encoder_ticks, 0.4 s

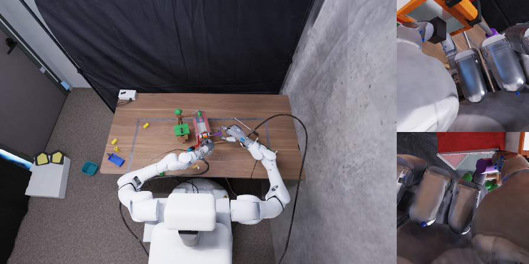R joints -48 -50 -21 -78 -23 52 -11, 523 -149 207, 22 77 -60, -86 -13 -49, 12, tips -52 -152 231, -51 -172 231, -28 -145 135, -6 -146 132, 13 -153 122. L joints 28 41 59 -131 118 -35 -25, 487 -54 166, 93 16 -34, 20 -98 9, 11, tips -65 157 213, -66 177 215, -37 152 123, -16 154 122, 3 162 113. Camera -103 -32 1455, 46 2 -89, 1 -100 -2
1503,1479,1809,1157,1788,2638,1920,12,-52,-152,231,-51,-172,231,-28,-145,135,-6,-146,132,13,-153,122,2367,2515,2718,562,3394,1654,1763,11,-65,157,213,-66,177,215,-37,152,123,-16,154,122,3,162,113

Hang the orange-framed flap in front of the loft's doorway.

1499,1485,1808,1144,1784,2629,1920,0,-52,-152,231,-51,-172,231,-28,-145,135,-6,-146,132,13,-153,122,2367,2512,2719,561,3394,1653,1758,0,-65,157,213,-66,177,215,-37,152,123,-16,154,121,3,162,113
